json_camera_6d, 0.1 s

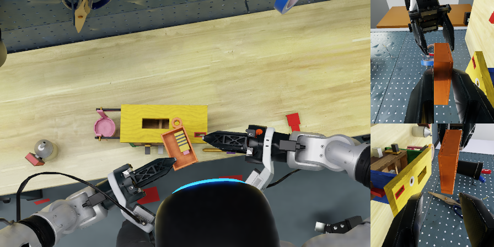R 45 29 859, -95 -9 29, -28 -16 -95, 38. L -25 66 855, 89 -46 3, 3 13 99, 18. Camera 1029, 0 -17 -99
{"right": {"position": [0.045, 0.029, 0.859], "rotation": [-0.127, 0.984, -0.125, -0.277, -0.156, -0.948], "gripper": 0.038}, "left": {"position": [-0.025, 0.066, 0.855], "rotation": [0.461, 0.879, -0.126, 0.030, 0.127, 0.991], "gripper": 0.018}}

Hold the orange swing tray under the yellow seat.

{"right": {"position": [0.043, 0.030, 0.860], "rotation": [-0.138, 0.978, -0.155, -0.133, -0.174, -0.976], "gripper": 0.038}, "left": {"position": [-0.027, 0.058, 0.852], "rotation": [0.446, 0.886, -0.127, 0.030, 0.127, 0.991], "gripper": 0.000}}
